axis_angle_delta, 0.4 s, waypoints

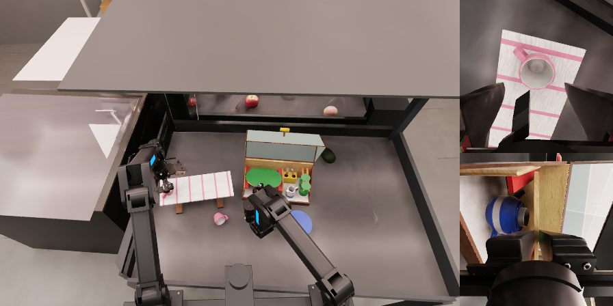R 489 -107 123, 93 -30 -22, 21 -4 98, 6. L 474 314 200, 0 0 -100, 94 34 0, 71. Camera -84 30 1219, 57 0 -82, -3 -100 -2

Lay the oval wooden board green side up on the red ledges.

right position: 0.0 0.0 -0.1; rotation: -1.00 0.00 -0.05 0.4; gripper: 4.6
left position: 0.0 0.0 0.0; gripper: 7.2
